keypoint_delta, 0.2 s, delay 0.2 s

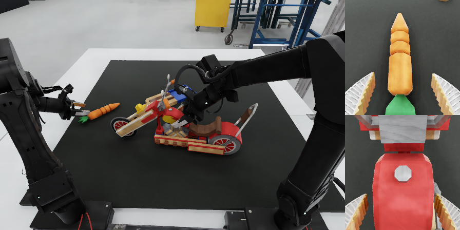R 13 425 478, -70 70 9, 16 3 99, 64. L -386 494 615, 63 58 53, 64 0 -77, 56. Camera 566, -1 66 76, 100 1 0

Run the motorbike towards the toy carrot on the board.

R496498500500504502505500510 L499502500497500505502500497
